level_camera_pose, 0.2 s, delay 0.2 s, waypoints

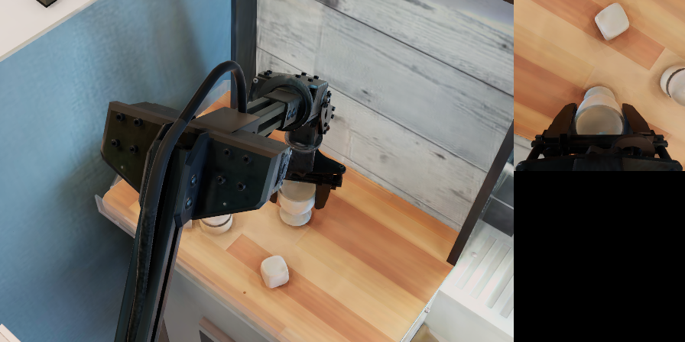R 48 611 445, 0 100 -1, -99 0 17, 46. Camera 659, 0 79 62, 100 0 0
R512653361500600499401500517046

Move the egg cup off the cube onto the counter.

R511654362499600499402500518002
